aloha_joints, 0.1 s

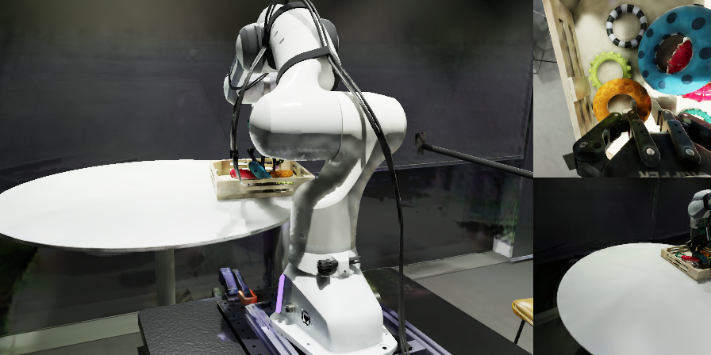R joints -9 51 -9 -66 4 108 7, 694 -196 22, -17 1 -98, 37 93 -5, 27. Camera -641 381 359, 89 -38 -23, -39 -92 0
[-0.159, 0.895, -0.166, -1.150, 0.064, 1.881, 0.117, 0.31]

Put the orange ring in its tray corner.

[-0.152, 0.876, -0.170, -1.159, 0.058, 1.873, 0.122, 0.01]
